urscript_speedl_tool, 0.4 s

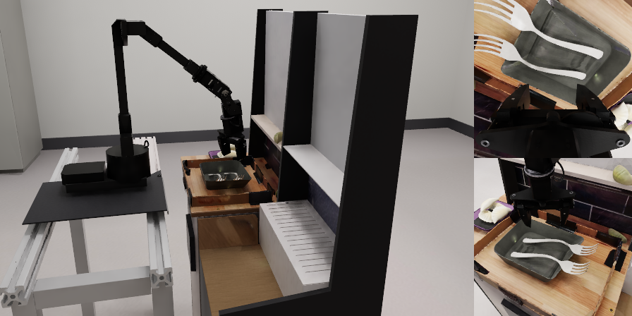R -10 370 1103, 14 99 9, -66 3 75, 56. Camera 451, 0 33 94, 100 0 0

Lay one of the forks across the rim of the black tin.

speedl(in_tool([0.005, -0.008, 0.010, 0.03, 0.21, -0.65]), a=5)
rq_move(135)
